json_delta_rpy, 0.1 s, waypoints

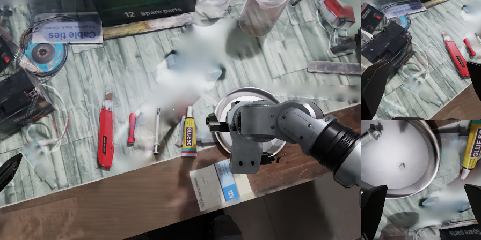R 303 -103 85, 20 7 -98, -2 100 7, 79. L 219 290 190, 75 -28 -59, -32 -95 5, 82. Camera 159 1 713, 22 -1 -98, 3 -100 1

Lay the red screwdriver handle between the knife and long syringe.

{"right": {"position": {"x": 1.8, "y": -5.8, "z": 5.8}, "rotation": {"roll": 0.6, "pitch": -0.4, "yaw": -0.1}, "grip": 0.98}, "left": {"position": {"x": 0.0, "y": 0.3, "z": 0.1}, "rotation": {"roll": 0.1, "pitch": 0.0, "yaw": 0.1}}}
